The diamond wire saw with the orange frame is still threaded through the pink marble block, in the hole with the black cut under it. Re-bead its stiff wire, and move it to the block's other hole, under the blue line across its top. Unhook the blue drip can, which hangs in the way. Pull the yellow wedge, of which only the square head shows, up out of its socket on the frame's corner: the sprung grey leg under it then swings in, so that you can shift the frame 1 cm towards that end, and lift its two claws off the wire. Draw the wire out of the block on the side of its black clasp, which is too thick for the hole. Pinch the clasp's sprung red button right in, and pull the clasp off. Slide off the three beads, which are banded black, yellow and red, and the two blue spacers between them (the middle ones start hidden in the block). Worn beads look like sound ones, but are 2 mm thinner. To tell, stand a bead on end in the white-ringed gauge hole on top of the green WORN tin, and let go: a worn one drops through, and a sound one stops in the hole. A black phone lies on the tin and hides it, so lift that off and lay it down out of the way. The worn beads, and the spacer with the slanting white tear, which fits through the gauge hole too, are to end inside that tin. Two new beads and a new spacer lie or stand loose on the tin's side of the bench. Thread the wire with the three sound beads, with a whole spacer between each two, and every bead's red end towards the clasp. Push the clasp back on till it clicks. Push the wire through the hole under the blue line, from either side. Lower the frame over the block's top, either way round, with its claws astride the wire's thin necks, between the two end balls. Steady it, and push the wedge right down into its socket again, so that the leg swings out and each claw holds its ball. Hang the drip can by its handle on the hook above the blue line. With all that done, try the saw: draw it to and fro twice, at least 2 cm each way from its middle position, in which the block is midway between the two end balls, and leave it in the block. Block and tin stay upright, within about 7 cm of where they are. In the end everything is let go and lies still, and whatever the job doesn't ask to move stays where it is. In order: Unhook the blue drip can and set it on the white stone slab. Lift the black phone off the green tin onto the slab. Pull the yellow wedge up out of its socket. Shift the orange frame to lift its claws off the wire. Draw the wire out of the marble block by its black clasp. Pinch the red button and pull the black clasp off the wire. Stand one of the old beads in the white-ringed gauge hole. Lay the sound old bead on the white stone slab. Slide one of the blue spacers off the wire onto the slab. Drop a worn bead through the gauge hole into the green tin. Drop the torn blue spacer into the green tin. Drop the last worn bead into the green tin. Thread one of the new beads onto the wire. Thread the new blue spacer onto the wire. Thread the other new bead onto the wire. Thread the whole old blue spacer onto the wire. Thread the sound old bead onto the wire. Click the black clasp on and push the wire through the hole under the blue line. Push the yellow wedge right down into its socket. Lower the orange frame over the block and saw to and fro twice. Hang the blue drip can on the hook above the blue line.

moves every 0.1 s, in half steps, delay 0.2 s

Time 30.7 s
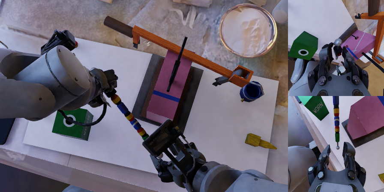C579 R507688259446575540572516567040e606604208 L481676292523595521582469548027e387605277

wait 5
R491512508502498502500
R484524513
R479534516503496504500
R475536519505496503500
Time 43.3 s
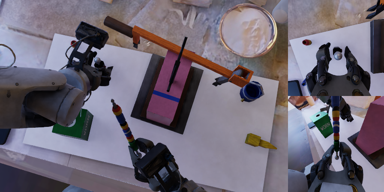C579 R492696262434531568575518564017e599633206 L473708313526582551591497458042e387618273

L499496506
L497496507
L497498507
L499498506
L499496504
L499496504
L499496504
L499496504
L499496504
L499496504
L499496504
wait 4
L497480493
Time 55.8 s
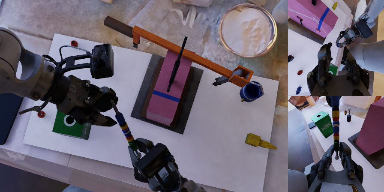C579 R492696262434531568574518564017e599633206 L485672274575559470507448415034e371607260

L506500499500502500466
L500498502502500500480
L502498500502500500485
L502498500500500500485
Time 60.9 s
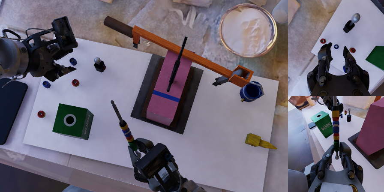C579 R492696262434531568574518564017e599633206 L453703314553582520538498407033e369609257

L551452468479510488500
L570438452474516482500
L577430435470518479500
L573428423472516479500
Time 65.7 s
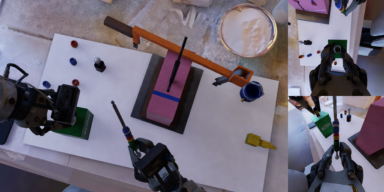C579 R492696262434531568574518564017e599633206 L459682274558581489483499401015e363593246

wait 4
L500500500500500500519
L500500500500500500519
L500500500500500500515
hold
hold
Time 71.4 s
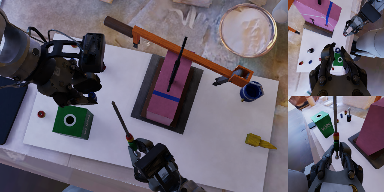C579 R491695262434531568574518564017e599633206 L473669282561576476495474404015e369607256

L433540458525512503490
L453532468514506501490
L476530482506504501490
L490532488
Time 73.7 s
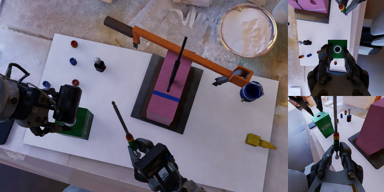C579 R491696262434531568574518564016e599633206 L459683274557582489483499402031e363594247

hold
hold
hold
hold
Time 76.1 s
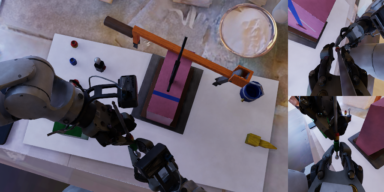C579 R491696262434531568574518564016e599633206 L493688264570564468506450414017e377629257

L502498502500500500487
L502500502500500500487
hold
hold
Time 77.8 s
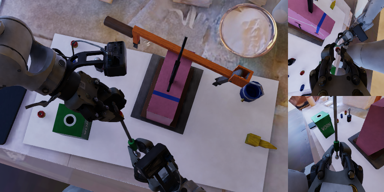C579 R491695262433530568574518564017e599633206 L487666276570563467506449414014e374619260

L486452531e500496502
L477480508508502500490
L464498493516504501490
L454534492522514510490
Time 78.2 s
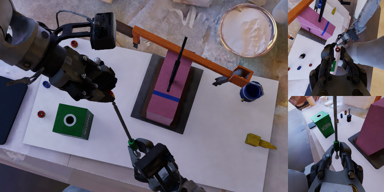C579 R491696262434531568574518564017e599633206 L484654282570564468505451413014e373616260

L449564499526524518490
L444584494532528518490
L436594486540530517490
L432578464537522511490
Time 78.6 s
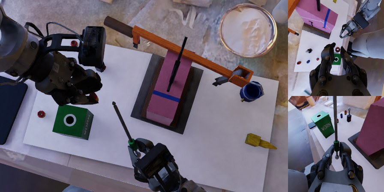C579 R491696262434531568574518564017e599633206 L474662282561574473496468405014e370610256

L432558452534514506490
L445544457523508506490
L461536465511504504490
L483532483
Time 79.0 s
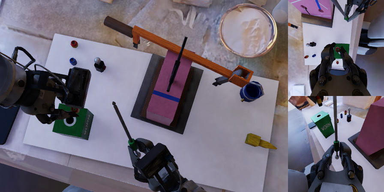C579 R491696262434531568574518564017e599633206 L462676277554583488484496401014e364599249

L490532492
L500518498
L500506498
hold
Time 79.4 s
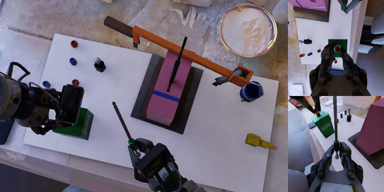C579 R491696262434531568574518564017e599633206 L459682274553584490483499402014e363594247

hold
L498500500500500500520
L498500500500500500520
L498502500500500502515
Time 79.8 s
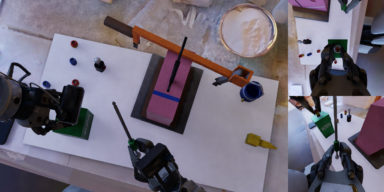C579 R491696262434531568574518564017e599633206 L459683274553584490483499402016e363594247

hold
hold
hold
hold
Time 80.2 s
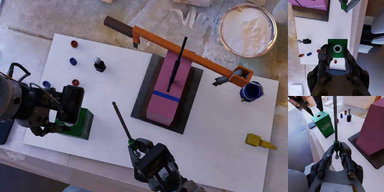C579 R491696262434531568574518564016e599633206 L459683274552585490483499402032e363594247

hold
hold
hold
hold
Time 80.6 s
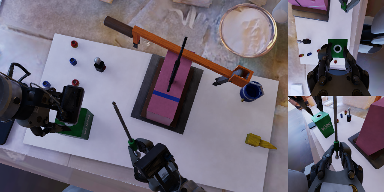C579 R491696262434531568574518564016e599633206 L459683274552585490483499402032e363594247

L500482500
L500466498
L487476515498508500500
L472494526494514501500
L451508544500520500500
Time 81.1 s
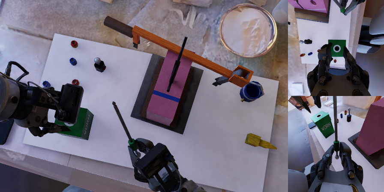C579 R491696262434531568574518564016e599633206 L458679274552584488481497402032e363592247

L436516549506530499500
L427544536506530499500
L430568517505528495500
L442580495497522496500
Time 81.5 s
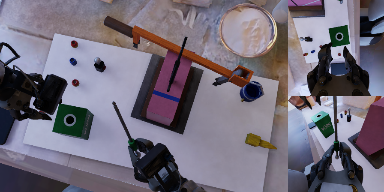C579 R491696262434531568574518564016e599633206 L448682281549584479462499407032e363594248

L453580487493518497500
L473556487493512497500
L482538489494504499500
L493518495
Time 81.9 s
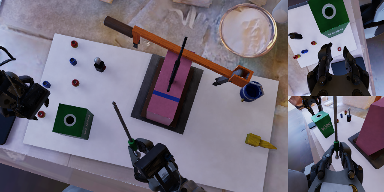C579 R491696262434531568574518564016e599633206 L437696281548583471447501415032e364601249

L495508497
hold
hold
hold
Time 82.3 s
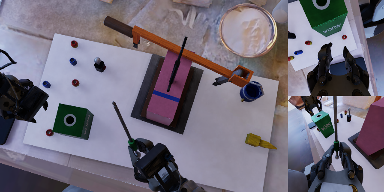C579 R491696262434531568574518564016e599633206 L436699280548582469446499416032e364604249

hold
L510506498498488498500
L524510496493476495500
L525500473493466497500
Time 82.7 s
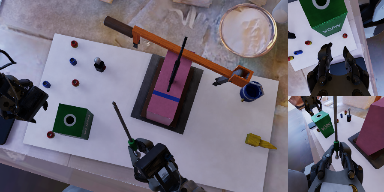C579 R491696262434531568574518564016e599633206 L437699280549581469448499415032e364603249

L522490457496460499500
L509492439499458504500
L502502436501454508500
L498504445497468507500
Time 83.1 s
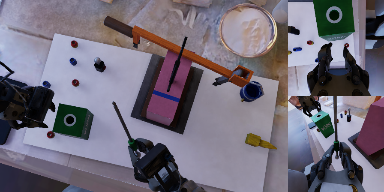C579 R491696262434531568574518564016e599633206 L443699277559579483473499404032e363596247

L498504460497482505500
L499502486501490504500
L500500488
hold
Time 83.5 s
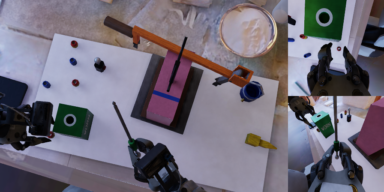C579 R491696262434531568574518564016e599633206 L443699269558582497495500400032e363586246

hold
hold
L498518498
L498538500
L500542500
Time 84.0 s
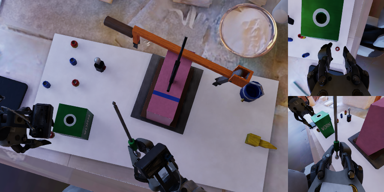C579 R491696262434531568574518564016e599633206 L443700268557582497495499400032e363587246

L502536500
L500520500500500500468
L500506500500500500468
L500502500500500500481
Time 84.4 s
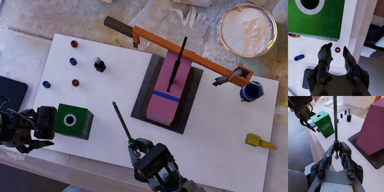C579 R491696262434531568574518564016e599633206 L443707268557582497495499400026e363593247

L500502500500500498484
L500500500500500498484
L500502500500500500484
hold
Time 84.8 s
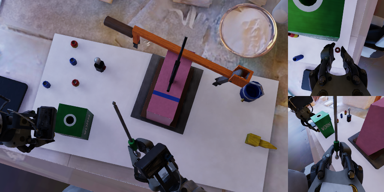C579 R491696262434531568574518564016e599633206 L443707268558582497495499400017e363593247

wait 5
L498482502
L499464504498500502490
L498450533484498511490
L497444560469494520490
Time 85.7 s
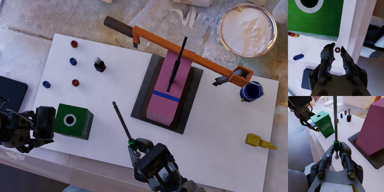C579 R491696262434531568574518564016e599633206 L442705267557582496496498400017e363593247

L513422599466488517490
L529404609461484511490
L554392602469482498490
L575382584471480487490e529586537
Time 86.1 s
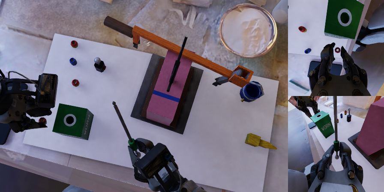C579 R491696262434531568574518564016e599633206 L441693277546586477504472404017e364596248

L595384561483480475490
L602396536490482469490
L607410504494486471490
L613418485500490469490
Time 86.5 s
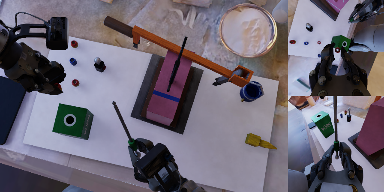C579 R491696262434531568574518564016e599633206 L457671290558575468513453413017e368610254

L603436464502496477490
L589452455503498485490
L562468462504500491490
L540480472
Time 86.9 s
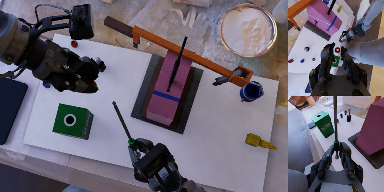C579 R491696262434531568574518564016e599633206 L478657287572563472512449415017e370614256

L521490490e509520502
L507494497e504514499
hold
hold
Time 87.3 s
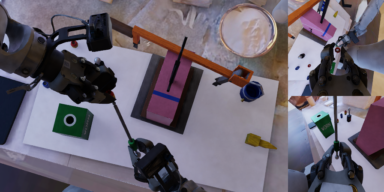C579 R491696262434531568574518564016e599633206 L485654282574562473510450414017e372617257

hold
L504500499
L506504497502500498490
L506516491
L505526485
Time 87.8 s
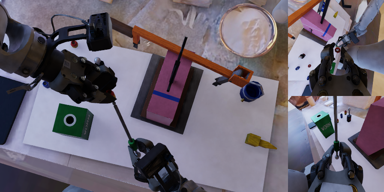C579 R491696262434531568574518564016e599633206 L485654282574562473510450414017e372618257

L509544474
L516558464
L520574454
L521584449
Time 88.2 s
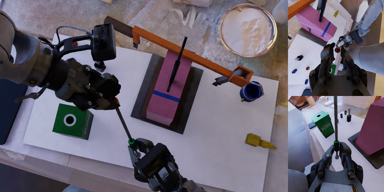C579 R492696262434531568574518564016e599633206 L487661279575561474510451413017e372620255

L519580452
L518572454
L512552467e511538482
L508536478e507530484
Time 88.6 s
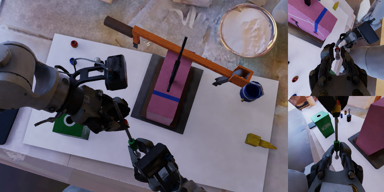C579 R492696262434531568574518564016e599633206 L491677270575561474510452413017e373627253

L506516491498500500517
L504504497498500500517
L500500500500498500514
hold
